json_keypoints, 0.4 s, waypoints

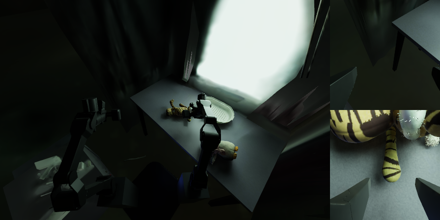R 439 -299 86, 32 17 -93, 5 -99 -17, 51. L 355 253 290, 76 2 -65, 1 -100 -1, 86. Camera -117 -59 871, 63 -4 -77, -6 -100 0
{"right": {"points": [400.1, -319.4, 197.2, 437.0, -263.5, 91.4, 440.5, -334.0, 79.6]}, "left": {"points": [263.7, 251.3, 367.6, 356.0, 200.4, 289.4, 354.7, 306.4, 290.9]}}

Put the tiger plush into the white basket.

{"right": {"points": [419.4, -309.9, 139.4, 456.8, -254.2, 33.5, 460.1, -325.4, 21.9]}, "left": {"points": [263.8, 251.3, 367.7, 356.2, 200.4, 289.7, 354.9, 306.4, 291.0]}}
